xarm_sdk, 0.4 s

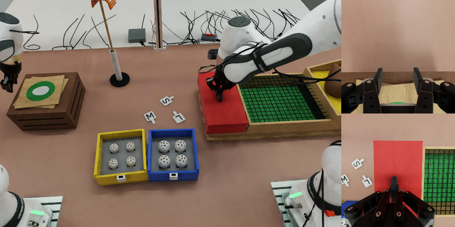R 444 -247 151, 7 -1 -100, -2 -100 1, 17. L 524 660 175, 0 45 -89, 100 -2 -1, 50. Camera -195 7 869, 60 -4 -80, -7 -100 0
right.set_servo_cartesian([444.1, -247.2, 150.6, 179.5, -3.9, -1.3])
right.set_gripper_position(168)
left.set_servo_cartesian([523.6, 660.2, 175.4, -179.7, -27.0, 88.8])
left.set_gripper_position(482)

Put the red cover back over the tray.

right.set_servo_cartesian([447.9, -253.6, 121.0, 179.8, -4.3, -0.9])
right.set_gripper_position(0)
left.set_servo_cartesian([523.6, 660.2, 175.4, -179.7, -27.1, 88.9])
left.set_gripper_position(483)
